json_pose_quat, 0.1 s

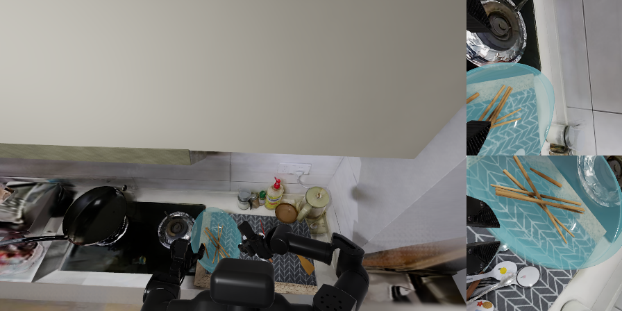R 389 -26 129, 35 33 -88, 69 -73 0, 18. L 376 231 182, 81 -11 -57, -16 -99 -3, 105. Camera -79 31 1390, 65 1 -76, 3 -100 2
{"right": {"position": [0.389, -0.026, 0.129], "rotation": [0.093, -0.900, -0.357, -0.231], "gripper": 0.018}, "left": {"position": [0.376, 0.231, 0.182], "rotation": [0.022, 0.883, -0.076, 0.462], "gripper": 0.105}}

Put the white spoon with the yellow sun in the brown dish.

{"right": {"position": [0.388, -0.062, 0.125], "rotation": [0.090, -0.898, -0.366, -0.227]}}
